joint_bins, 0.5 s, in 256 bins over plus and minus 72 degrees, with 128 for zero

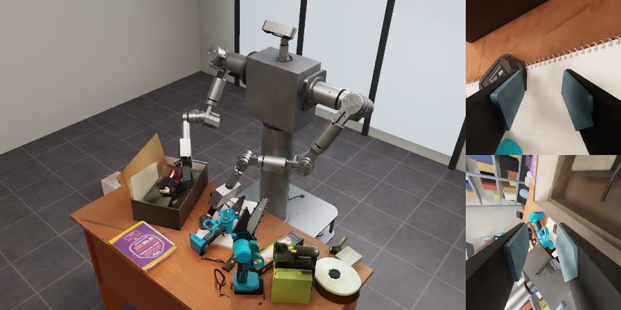R joints 126 -93 50 88 23 -62 -90, 512 -108 185, 56 59 -58, -40 -42 -82, 30. L joints -119 -108 152 -61 -11 65 19, 473 15 36, 29 -32 -90, -95 -17 -25, 41. Camera 1501 1045 1330, -62 -55 -56, -67 75 0

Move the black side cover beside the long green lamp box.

128 128 128 128 128 128 128 94 123 118 116 140 137 130 94 216
